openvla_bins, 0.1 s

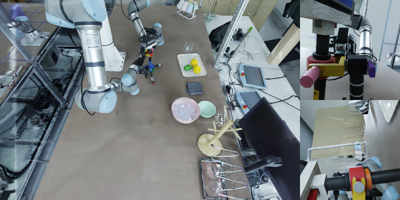R -40 -361 1231, 40 -74 54, -12 54 83, 18. L -46 -413 1318, -37 85 -37, -93 -36 11, 38. Camera 1009, 0 -58 -82

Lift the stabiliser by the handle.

128 128 128 128 128 128 0 126 133 126 128 128 128 110
